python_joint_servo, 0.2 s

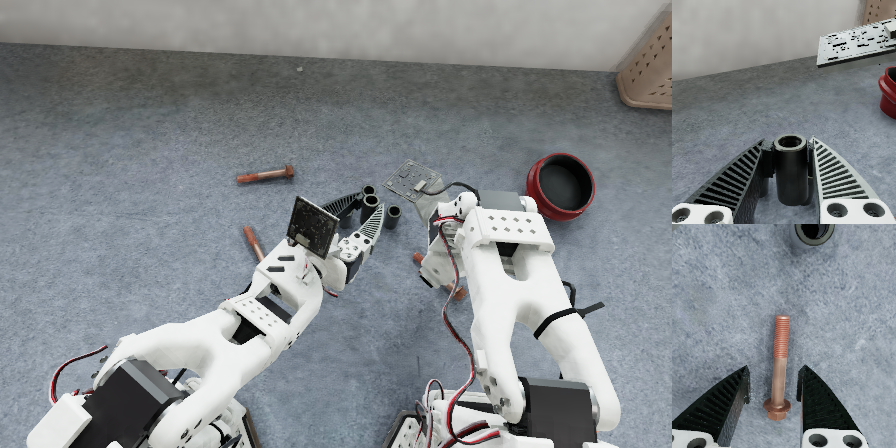R joints 1 -7 27 67 -38, 186 -129 41, 5 -1 -100, 73 -69 5, 19. L joints 32 -5 65 -48 -81, 219 -44 90, 81 -55 -22, -54 -83 11, 17. Camera 42 -2 451, 41 -1 -91, 3 -100 2
right.servo_j([0.023, -0.120, 0.478, 1.163, -0.665])
right.gripper.move(0.019)
left.servo_j([0.554, -0.089, 1.139, -0.830, -1.413])
left.gripper.move(0.017)

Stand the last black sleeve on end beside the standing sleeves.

right.gripper.move(0.018)
left.servo_j([0.583, 0.186, 1.122, -1.134, -1.470])
left.gripper.move(0.000)
